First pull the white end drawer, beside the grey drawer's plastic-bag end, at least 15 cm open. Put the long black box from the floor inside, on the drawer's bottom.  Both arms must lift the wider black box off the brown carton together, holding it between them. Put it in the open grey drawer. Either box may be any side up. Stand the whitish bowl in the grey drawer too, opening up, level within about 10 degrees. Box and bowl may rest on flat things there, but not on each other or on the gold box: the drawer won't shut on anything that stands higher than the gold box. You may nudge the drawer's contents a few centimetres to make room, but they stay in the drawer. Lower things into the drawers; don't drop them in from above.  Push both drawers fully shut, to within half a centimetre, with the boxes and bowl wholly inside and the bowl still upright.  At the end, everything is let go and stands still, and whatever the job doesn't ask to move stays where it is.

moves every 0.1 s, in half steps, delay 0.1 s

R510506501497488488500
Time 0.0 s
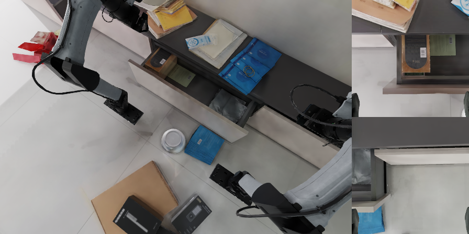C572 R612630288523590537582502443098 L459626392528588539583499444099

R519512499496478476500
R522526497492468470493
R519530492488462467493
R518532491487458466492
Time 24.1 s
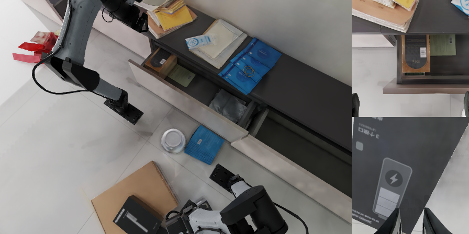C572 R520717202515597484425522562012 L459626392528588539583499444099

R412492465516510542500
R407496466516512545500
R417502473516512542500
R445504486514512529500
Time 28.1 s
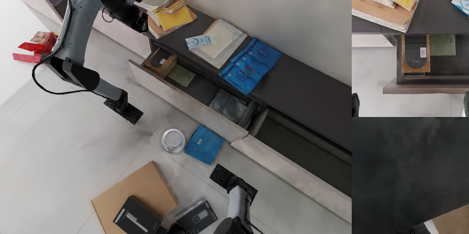C572 R498727187486598515425479563000 L459626392528588539583499444098

R542522513514502478500
R547522519516502477500
R555524535517506474500
R563526552518512473500
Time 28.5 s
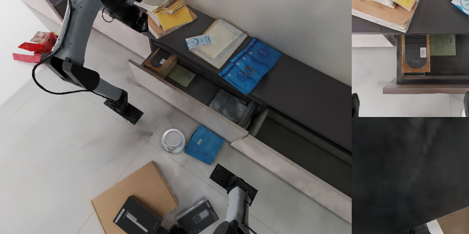C572 R500727188491597522424479562000 L459626392528588539583499444098

R567520557515518476500
R566512559510522479500
R569510564508526480500
R569506564507528478500
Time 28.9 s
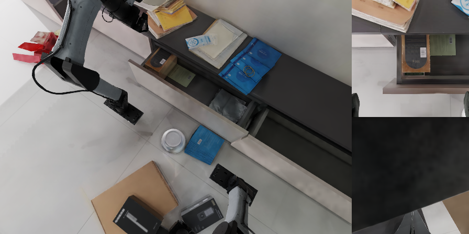C572 R506728193500596528426481565000 L459626392528588539583499444098

R561502558508528483500
R553498554507528486500
R522478529503524493500
R494456502499520498500
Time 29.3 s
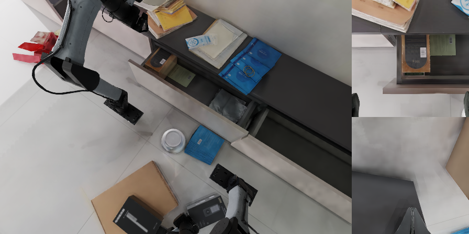C572 R512728199508595529433484572000 L459626392528588539583499444098

R492448484498522504514
R496448472496524508513
R524458479500532507540
R551466490507536503540
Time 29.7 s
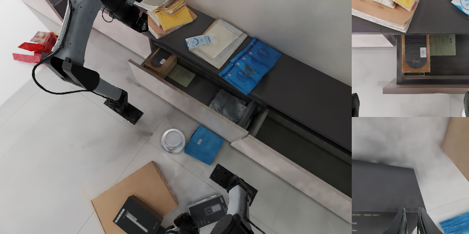C572 R513722201515594530440485579013 L459626392528588539583499444098

R567470492508540502540
R574474499510544501540
R577472499510546501536
R571472498511546502518
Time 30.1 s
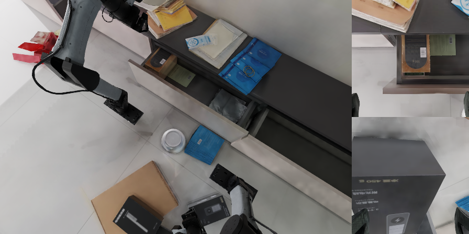C572 R524717200522592532455480587086 L459626392528588539583499444098

R554478498508538502500
R547482498507534503500
R543484500507530503500
R542484501507526500500
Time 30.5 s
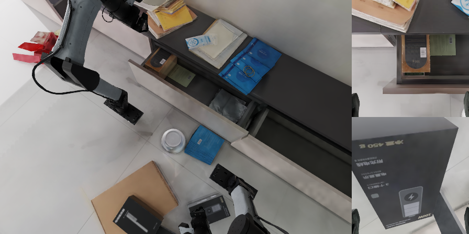C572 R532714199528590532471476593097 L459626392528588539583499444098

R536486503506522501500
R531488503506518501500
R524490503504514502500
R508494502501506502500
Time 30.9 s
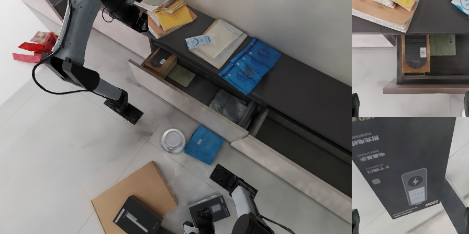C572 R537713199531589532479473594097 L459626392528588539583499444098

R499498503499500503500
R491500501499496506500
R487502502499494506500
R487502502499494506500
R488500501499494506500
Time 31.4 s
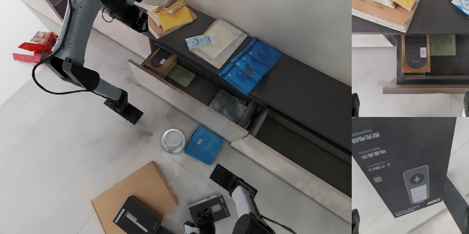C572 R537712198531589532481473594097 L459626392528588539583499444098

R491500501501494504500
R491500501501494504500
R491500501499496506500
R489500502499496506500
R491500501501496504500
R491500501501496504500
R491500501501496504500
R491500501501496504500
R491500501501496504500
R491500501501496504500
R491500501
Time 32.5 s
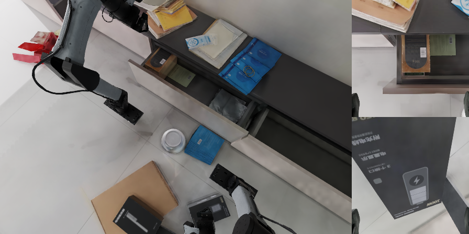C572 R537713198530590532480473594097 L459626392528588539583499444098

R493500500
R496500498
R496500498
R496500498
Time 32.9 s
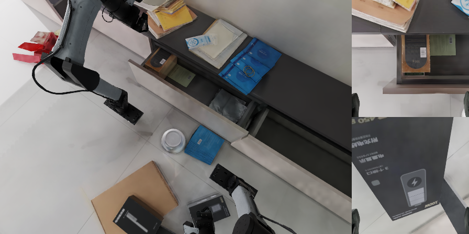C572 R536713199529590533479472594097 L459626392528588539583499444098

R496500498
R498500497
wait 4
R485514488497488502500
R472530480494476506500
R473538482498472504500
R487540494504472499500
R505554511508482494500
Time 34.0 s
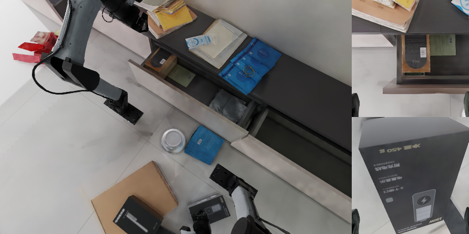C572 R532717195522592531472475593097 L459626392528588539583499444098

R517570522510492493500
R523556528510498493500
R524536544513500491500
R517522547512502492500
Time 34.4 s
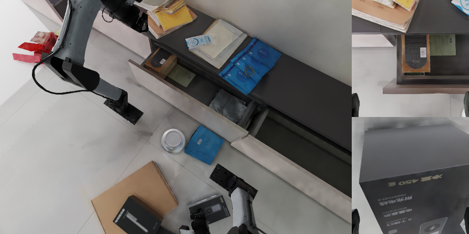C572 R531725195521592533468475591097 L459626392528588539583499444098

R508522552512500492500
R507520560513500494500
R507520558516500494500
R510520551516500494500
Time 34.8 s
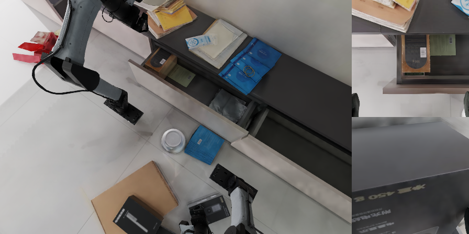C572 R531727199522591535468473591097 L459626392528588539583499444098

R515518540510500493495
R517514532503500491495
R516510530495500489495
R514506529489498488506
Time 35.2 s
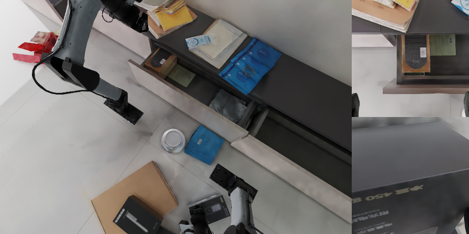C572 R531727200522591534468474591096 L459626392528588539583499444098

R516504530483498485500
R514502532480498484500
R515500533476496482500
R515498533471494481500
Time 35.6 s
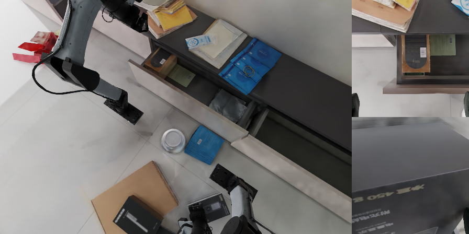C572 R530726201525594524467485593095 L459626392528588539583499444098

R513496534465492480500
R512496535461492478500
R517490544466492477506
R522486550470492477500
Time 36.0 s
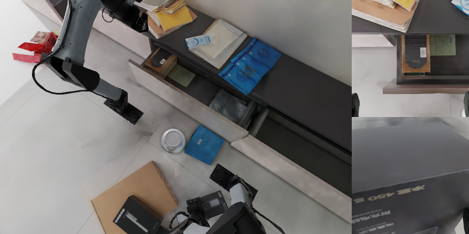C572 R529724205532595505468506594094 L459626392528588539583499444098

R508480552478492486500
R492474553484492494506
R483474564492490498500
R472476574497490502506
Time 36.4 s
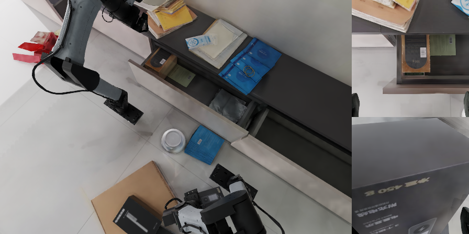C572 R527720212538592493469520593089 L459626392528588539583499444098

R475486560501488504500
R480498557503488501506
R488506558502490496500
R487512564501494494500
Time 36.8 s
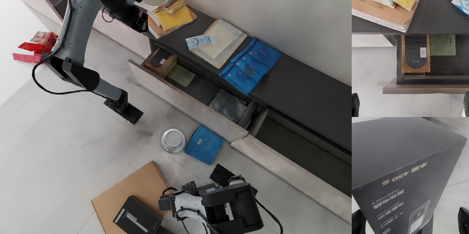C572 R525718220539592491468523592085 L459626392528588539583499444098

R490516564498494494500
R493500555496494493514
R492484549495494496507
R511464524494500494508
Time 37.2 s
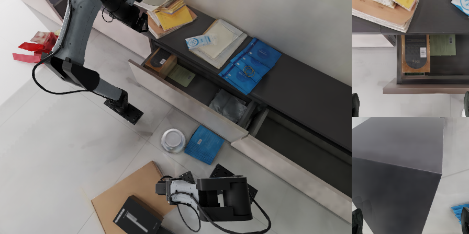C572 R521718231539591491468523592092 L459626392528588539583499444098

R531450503494504494500
R537460480494508506500
R538480467494508513500
R545496463492510510500
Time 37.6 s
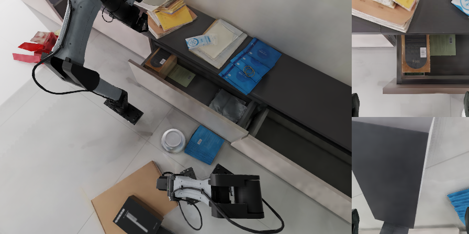C572 R523712233538592490468523592098 L459626392528588539583499444098

R541498461493510507500
R536498464493512504500
R531500467493512504500
R529502471494512502500
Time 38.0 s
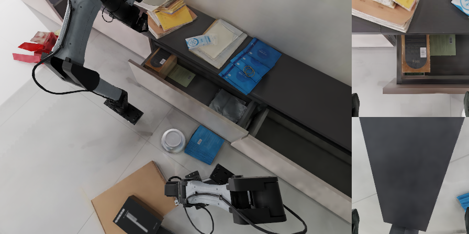C572 R528711229531594489467521592098 L459626392528588539583499444098

R528500477494510499500
R527498487497506495500
R526498495497502492500
R524498501498498489500
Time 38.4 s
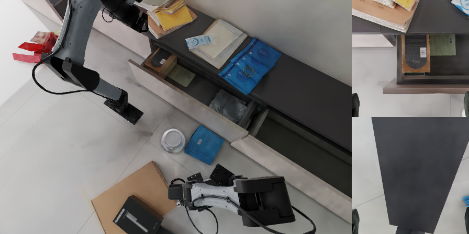C572 R529711227528595488468521592098 L459626392528588539583499444098

R524500501498498489500
R521500498497500492500
R517502496498500494500
R518502498498500494500
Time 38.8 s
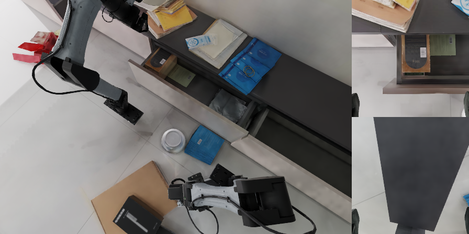C572 R530711227530595488468521592098 L459626392528588539583499444098

R516502499498500494500
R516502499498500494500
R518502498498500494500
R517502496498500494500
R517502496498500494500
R516502499498500494500
R516502499498502494500
R516502499498502494500
R517502496498500494500
R518522498497506492500
R521542498496512491500
R528550498496514486500
R538546499495514482500
R536532486496512483500
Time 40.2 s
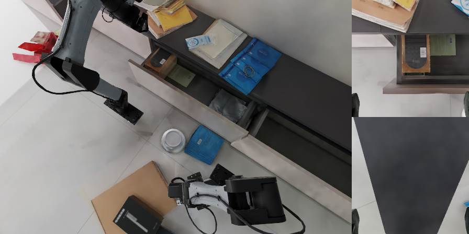C572 R530716228530595488469522593098 L459626392528588539583499444098

R537520473496508486500
R533520478504508492500
R527524487513506494500
R526530499522508497500
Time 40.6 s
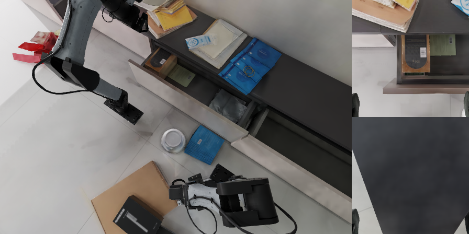C572 R531720226530595488470521593098 L459626392528588539583499444098

R526536509529508497500
R529528514524510493500
R529526519524510493500
R525524519524508496500
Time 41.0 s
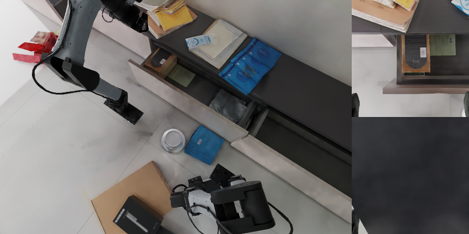C572 R530724225527596498470511595098 L459626392528588539583499444098

R526524517522506497500
R527522518522508497500
R527516515517508496500
R524506508507506493500
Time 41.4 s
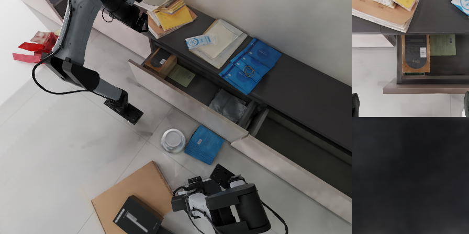C572 R530727227524597507470501596098 L459626392528588539583499444098

R522498497496502491500
R520498494496502491493
R517500493494502492493
R514500496496502493486
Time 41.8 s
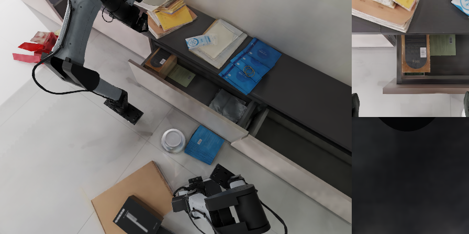C572 R530727227524597509471498596093 L459626392528588539583499444098

R513500494497502495486
R513500494497500495486
R512500497497502495486
R512500497498502494486
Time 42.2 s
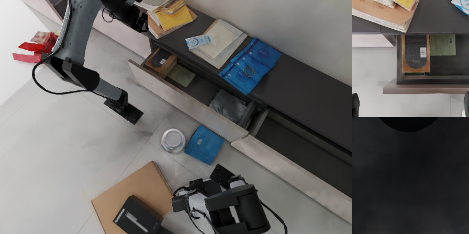C572 R531727227524597508472499596076 L459626392528588539583499444098

R512500497498502494493
R512500497497502495493
R512500497497502495493
R512500497498502494490
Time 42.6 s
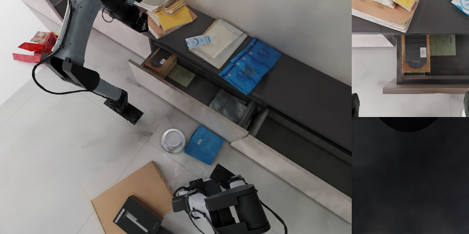C572 R531727227524597508472499596076 L459626392528588539583499444098

R512500497
R512500497
R512500497497502495490
R512500497497502495490
R511500498
R511500498
R511500498
R511500498
R511500498
R511500498
R511500498
R495482518499506496490
R481464537501510494490
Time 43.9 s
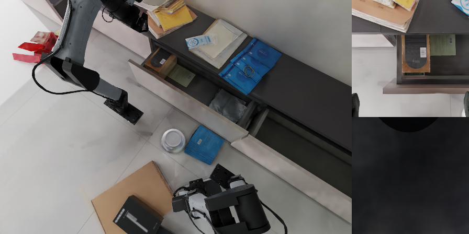C572 R531727227526596508472500596076 L459626392528588539583499444098

R456468556502522503490
R430478564503528512490
R426482569505530518490
R430480571507530517490
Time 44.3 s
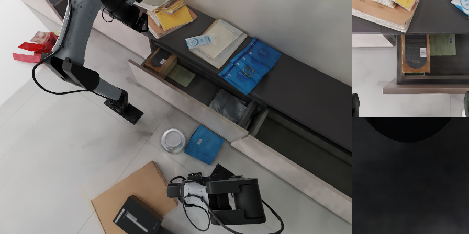C572 R527723234530596501488503599076 L459626392528588539583499444098

R438472566506534520490
R439464560506538523490
R438450556505542526490
R433440554504546528490
